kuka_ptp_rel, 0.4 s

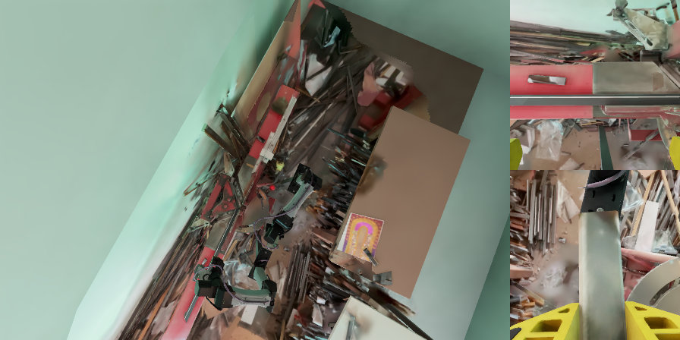R joints 79 90 84 -53 -14 -21, 34 80 301, -15 52 -84, 97 24 -2, 26. L joints 12 78 99 -84 5 10, 277 356 395, 45 0 -89, 2 -100 0, 94. Camera 237 -117 1578, 4 -8 -100, -90 -43 0

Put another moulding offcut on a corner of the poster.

R: PTP_REL {A1 22.21, A2 14.97, A3 10.51, A4 4.87, A5 1.72, A6 2.64}
R: GRIP(0.0)
